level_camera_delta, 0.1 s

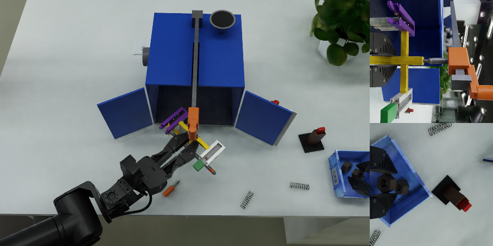R 463 820 263, -13 86 49, 61 -32 73, 35. L 10 734 333, 72 7 69, 70 1 -72, 14. Camera 871, -1 89 46, 100 1 0

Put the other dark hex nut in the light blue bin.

R501509500500500500465 L500500500500500500486
